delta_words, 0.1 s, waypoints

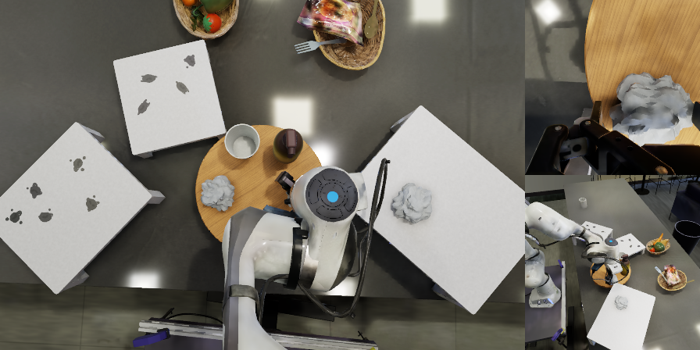R 82 809 14, 0 100 0, -79 0 62, 88. Camera 899, -1 100 8, 100 1 0

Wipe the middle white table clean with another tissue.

R left 3 down 13 away 5 ccw 1 open 1
